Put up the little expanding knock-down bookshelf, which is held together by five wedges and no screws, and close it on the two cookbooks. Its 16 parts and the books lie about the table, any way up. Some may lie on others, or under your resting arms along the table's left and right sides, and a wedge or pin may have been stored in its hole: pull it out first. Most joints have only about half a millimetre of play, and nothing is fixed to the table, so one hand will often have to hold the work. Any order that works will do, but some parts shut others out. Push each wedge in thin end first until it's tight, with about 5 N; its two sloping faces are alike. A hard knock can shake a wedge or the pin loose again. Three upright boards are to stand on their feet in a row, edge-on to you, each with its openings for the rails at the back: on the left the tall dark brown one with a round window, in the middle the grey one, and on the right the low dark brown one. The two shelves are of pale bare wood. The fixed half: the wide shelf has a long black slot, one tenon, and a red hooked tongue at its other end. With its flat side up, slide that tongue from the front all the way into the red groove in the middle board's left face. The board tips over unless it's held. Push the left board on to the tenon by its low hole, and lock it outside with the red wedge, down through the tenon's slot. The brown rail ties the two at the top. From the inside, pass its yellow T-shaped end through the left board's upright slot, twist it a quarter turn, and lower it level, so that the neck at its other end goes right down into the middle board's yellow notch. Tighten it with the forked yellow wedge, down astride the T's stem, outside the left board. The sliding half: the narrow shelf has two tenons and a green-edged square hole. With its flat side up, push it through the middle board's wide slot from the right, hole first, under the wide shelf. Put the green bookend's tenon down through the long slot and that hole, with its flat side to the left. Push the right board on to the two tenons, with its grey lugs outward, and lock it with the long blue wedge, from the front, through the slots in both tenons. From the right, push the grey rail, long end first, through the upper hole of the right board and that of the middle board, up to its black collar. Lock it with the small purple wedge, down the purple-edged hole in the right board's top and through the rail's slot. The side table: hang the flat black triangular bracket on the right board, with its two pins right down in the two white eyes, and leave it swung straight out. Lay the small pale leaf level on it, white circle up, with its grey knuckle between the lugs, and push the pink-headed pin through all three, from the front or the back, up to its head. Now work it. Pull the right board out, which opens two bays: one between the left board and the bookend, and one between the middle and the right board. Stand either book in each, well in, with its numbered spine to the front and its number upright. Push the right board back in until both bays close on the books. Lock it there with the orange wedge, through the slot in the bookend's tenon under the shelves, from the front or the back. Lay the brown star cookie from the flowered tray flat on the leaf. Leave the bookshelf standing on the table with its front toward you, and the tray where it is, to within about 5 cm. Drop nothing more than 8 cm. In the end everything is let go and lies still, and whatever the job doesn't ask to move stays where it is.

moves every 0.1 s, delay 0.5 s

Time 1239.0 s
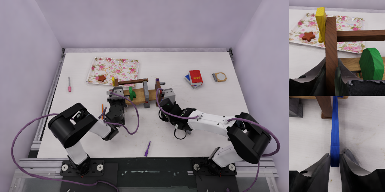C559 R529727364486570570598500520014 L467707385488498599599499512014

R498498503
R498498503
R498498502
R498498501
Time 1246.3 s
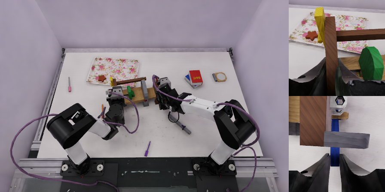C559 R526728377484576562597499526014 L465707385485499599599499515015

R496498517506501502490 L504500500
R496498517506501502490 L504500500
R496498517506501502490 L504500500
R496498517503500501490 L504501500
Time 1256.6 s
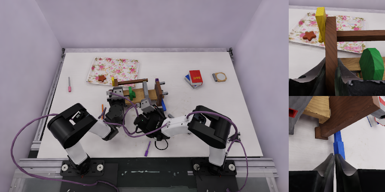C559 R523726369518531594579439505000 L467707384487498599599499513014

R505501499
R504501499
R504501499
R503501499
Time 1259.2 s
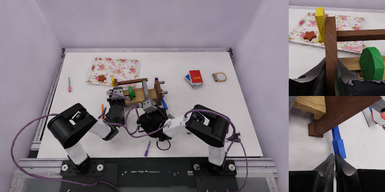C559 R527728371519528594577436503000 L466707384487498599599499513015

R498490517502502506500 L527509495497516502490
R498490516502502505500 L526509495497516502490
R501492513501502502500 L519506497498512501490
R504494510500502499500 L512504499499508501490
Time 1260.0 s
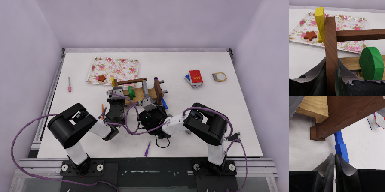C559 R526729374519530594577437505000 L466707384487498599599499513015

R513497487499503496500
R514497488500503496500
R510493488
R504487491503502503500
R499484492504502505500
R491485492504500509500
R486487492504498512500
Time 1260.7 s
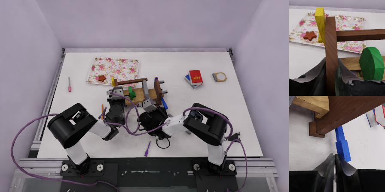C559 R529732371521532592572431507000 L466707384487498599599500513015

R484490491503497512500
R483491492502497512500
R481491496502497513500
R481491499502497513500
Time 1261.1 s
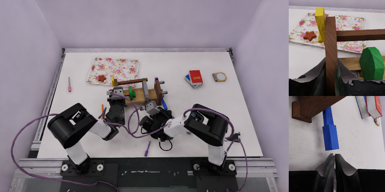C559 R535732369528529591567426503000 L466707384487498599599500513015

R480491500502497513500
R480491500502497513500
R480491500502497513500
R481492501501497512500
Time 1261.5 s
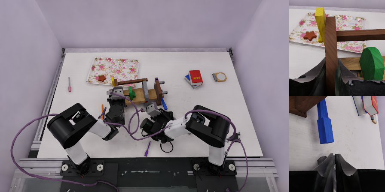C559 R537731366529528592566425502000 L466707384487498599599500513015

R485495502501498509500
R488499502499498507500
R489501502499498505500
R490500502499498504500
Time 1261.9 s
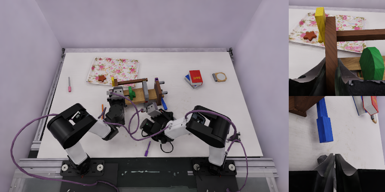C559 R536730366528528592568426502000 L466707384487498599599500513015

R493500502
R497500501
hold
hold
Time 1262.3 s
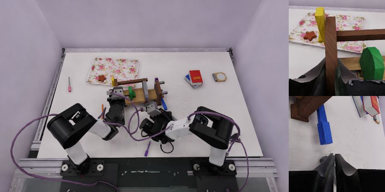C559 R534729366525528593572431501000 L466707384487498599599500513015

hold
hold
R498499502
R495499503
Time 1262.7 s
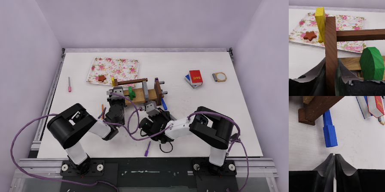C559 R532729366523530593575434503000 L466707384487498599599500513015

R491498505
R490499505500499499500
R494502506499499497500
R498506507498499496500
R498508509498499495500
R497507511498499496500
R498506514499500496500
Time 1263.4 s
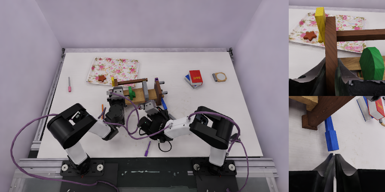C559 R529727367522529593577436502000 L466707384487498599599500513015

R500506515499501497500
R499506515499501497500
R500506515498500497500
R498504513499500499500 L508502499500504500490
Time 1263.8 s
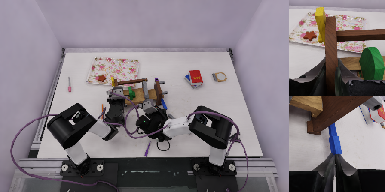C559 R526726369520529594577437503000 L466707384487498599599500513015

R497502512500500501500 L516505498499508501490
R495501510501500502500 L522507496498512501490
R495501510501500503500 L528509495497515502490
R497503508 L525509496497514502490
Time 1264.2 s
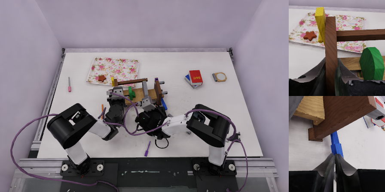C559 R525726372520529594577437503000 L466707384487498599599500513015

R500505506 L525509496497514502490
R504508503498501496500 L517506498498509501490
R507511500497501494500 L510504500499505500490
R510513498497501491500 L503502501499501500490
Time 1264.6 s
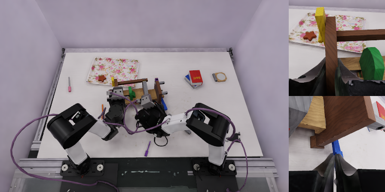C559 R523725374519528594579439502000 L466707384488498599599500512015

R512515496496501489500 L496500502500497499490
R515514487496501490500 L497500501
R516513480496501490500
R517511476497501492500
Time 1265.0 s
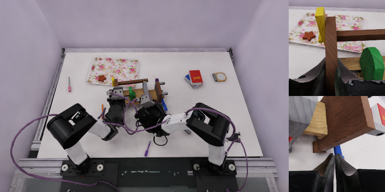C559 R522724375518528594581441502000 L467707384489498599599500511015

R517509479498502493500
R519505482500503494500
R519502485501504495500
R520501485501504496500
R520501486501504496500
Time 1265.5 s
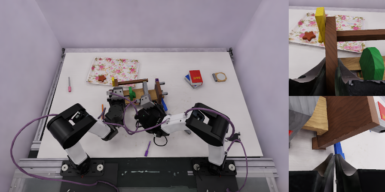C559 R523727373518530594578438505000 L467707384489498599599500511015

R519501486501503496500
R519501486502503495500
R519501486502504495500
R518501490502504495500
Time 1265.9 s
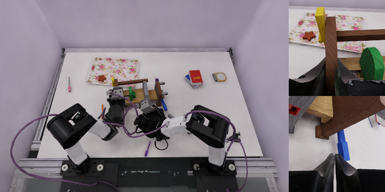C559 R524728369518531593577437507000 L467707384489498599599500511015

R517500493502504495500
R516499496502504495500
R515499496502503495500
R515499497502503495500
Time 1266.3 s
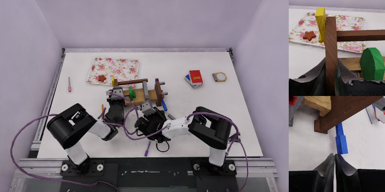C559 R525728366517532593578438507000 L466707384488498599599499512014

R515498497502503495500
R513499497502503496500
R510499498501502497500
R506500499
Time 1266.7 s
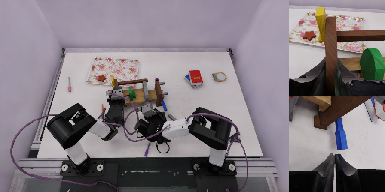C559 R525728364518532593578437506000 L466707384488498599599499512014

R503500500
hold
hold
hold
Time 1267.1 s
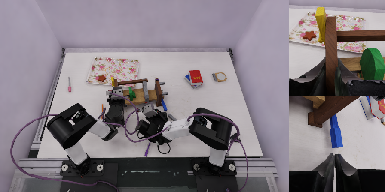C559 R528728364521530593576435504000 L466707384487498599599499513014

hold
hold
hold
hold
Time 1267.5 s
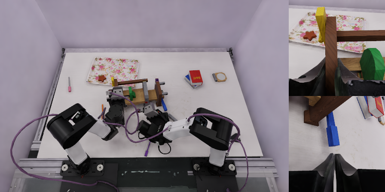C559 R529728364522529593575434503000 L466707384487498599599499513014

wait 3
R497500503
R496501506
R495500509
R494501512
R494502514
R494503515
R492504515
R490505515
R489506516
R488506517
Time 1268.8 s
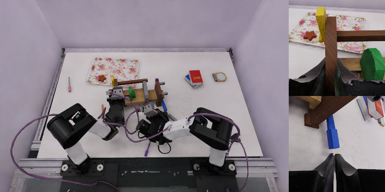C559 R529727365522529593575434503000 L466707384487498599599499513014

R487506518
R486506519498499503500
R484504519499499506500 L509502499499505501490
R482503518500498509500 L518505497498511502490
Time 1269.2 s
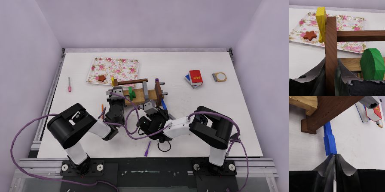C559 R529726368523528593575434501000 L466707384487498599599499513014

R480501517501498511500 L525507496498515502490
R478500518501498513500 L530509495497518503490
R479502516501498512500 L529509495497517503490
R482504513500498509500 L527509495497516502490
